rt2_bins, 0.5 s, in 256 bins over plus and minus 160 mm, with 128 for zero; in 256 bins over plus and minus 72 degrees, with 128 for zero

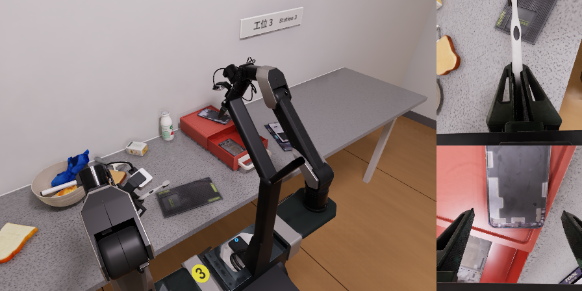R 518 -329 125, 41 15 -90, 37 -93 1, 91. L 207 221 170, 46 -60 -66, -89 -29 -36, 10. Camera -393 373 800, 65 -47 -60, -59 -81 0

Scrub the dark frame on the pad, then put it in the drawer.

0 130 127 106 128 128 128 32 128 128 128 128 128 128 255
